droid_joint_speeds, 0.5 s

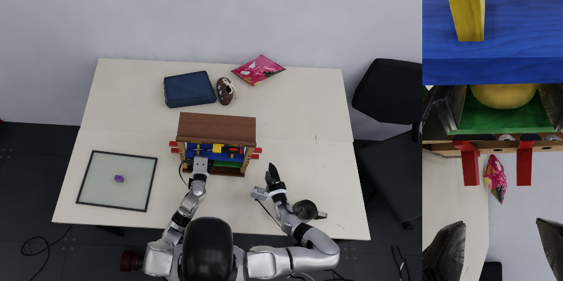R joints -26 -86 53 -28 -5 24 -31, 321 -212 116, 97 21 -13, 13 2 99, 63. L joints -31 0 -18 -10 -10 37 29, 388 35 92, 98 -5 -20, -5 -100 0, 56. Camera -18 10 1096, 42 -1 -91, 3 -100 2

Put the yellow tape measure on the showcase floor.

[0.00, 0.00, 0.00, 0.00, 0.00, 0.00, 0.00, 0.24, 0.32, 0.03, -0.16, -0.51, 0.04, 0.18, 0.10, 0.46]
